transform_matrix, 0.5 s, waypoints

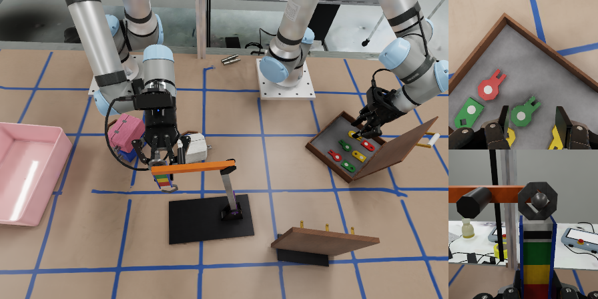R 632 -87 313, 96 9 -27, 9 -100 0, 31. L 360 558 111, -7 -30 -95, -97 23 0, 52. Camera 866 12 838, -50 7 -86, 3 100 6
right matrix: 0.272 0.094 0.958 0.632 0.022 -0.996 0.092 -0.087 0.962 -0.004 -0.272 0.313; gripper: 0.031
left matrix: -0.223 -0.972 -0.072 0.360 -0.924 0.235 -0.301 0.558 0.310 -0.001 -0.951 0.111; gripper: 0.052

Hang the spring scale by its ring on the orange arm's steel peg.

right matrix: 0.272 0.094 0.958 0.632 0.022 -0.996 0.092 -0.087 0.962 -0.004 -0.273 0.313; gripper: 0.052
